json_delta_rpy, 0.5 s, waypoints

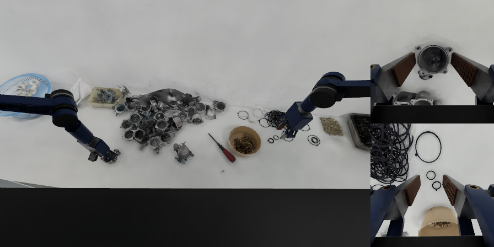R 418 -449 56, 0 0 -100, -100 -4 0, 41. L 307 346 18, 1 -2 -100, 36 93 -1, 64. Base. Head 0 58. Camera 24 3 778, 52 0 -85, 0 -100 0

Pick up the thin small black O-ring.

{"right": {"position": {"x": 0.1, "y": 0.1, "z": 0.1}, "rotation": {"roll": 0.0, "pitch": 0.0, "yaw": -0.1}, "grip": 0.55}, "left": {"position": {"x": -1.3, "y": -0.6, "z": 14.8}, "rotation": {"roll": 0.0, "pitch": 0.1, "yaw": -0.1}, "grip": 0.87}, "head": {"pan": 0.0, "tilt": -0.2}}
